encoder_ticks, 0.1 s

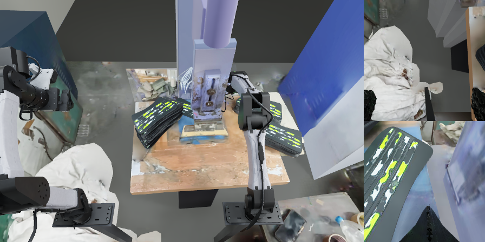R joints 2 152 129 -52 -52 -75, 543 -150 25, 12 80 -59, 99 -12 4, 0. L joints 13 77 99 -85 6 10, 274 359 300, 46 0 -89, 3 -100 1, 94. Camera -176 -43 853, 57 -1 -82, -1 -100 0
2076,3781,3520,1452,1455,1199,0,2195,2929,3176,1084,2118,2158,94

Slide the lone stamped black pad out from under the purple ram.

2080,3783,3526,1454,1451,1209,0,2195,2929,3176,1084,2118,2158,94
